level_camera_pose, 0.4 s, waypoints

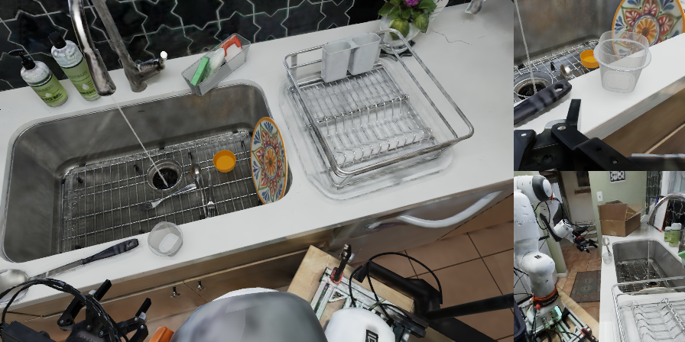R -259 670 95, 35 36 86, 93 -1 -37, 88. Camera 748, -1 88 47, 100 2 0
R435667274535536586593499463088

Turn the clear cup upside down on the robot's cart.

R448670278518514597598500482088
